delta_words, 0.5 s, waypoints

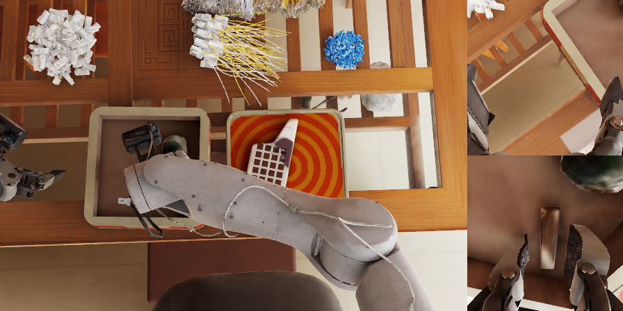R -122 1205 176, -4 99 10, 93 0 37, 35. L -348 1069 218, 40 70 59, 83 0 -56, 107. Camera 1223, 0 98 20, 100 0 0

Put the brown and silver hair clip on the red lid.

R right 1 up 1 away 1 tipaway 0 close 35 L right 0 tipaway 0 open 1
